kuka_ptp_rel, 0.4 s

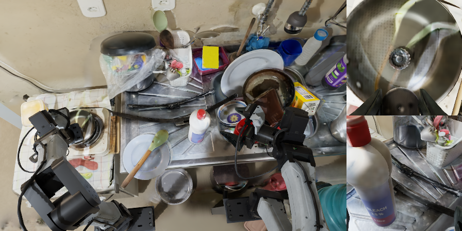R joints -17 55 34 -23 -60 -40, 263 -159 188, 59 72 -36, 77 -64 -2, 97. L joints 33 96 54 -22 10 16, 329 416 46, 46 10 -88, 27 -96 2, 34. Camera 3 46 884, 40 -2 -92, -9 -100 -1

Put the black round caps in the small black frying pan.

R: GRIP(97.9)
L: PTP_REL {A1 -1.32, A2 0.67, A3 0.80, A4 0.07, A5 -0.76, A6 -1.21}
L: GRIP(30.3)
